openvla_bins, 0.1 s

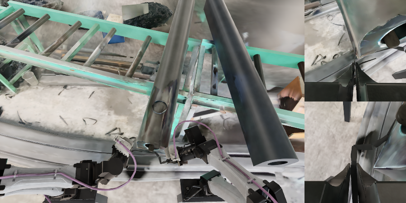R 78 286 791, -83 43 36, -23 -85 47, 10. L -99 214 753, 47 -45 75, 85 47 -25, 1. Camera 1563, 3 -55 -83

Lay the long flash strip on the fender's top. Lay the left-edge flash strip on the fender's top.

123 131 120 128 127 129 0 121 127 123 126 127 127 0
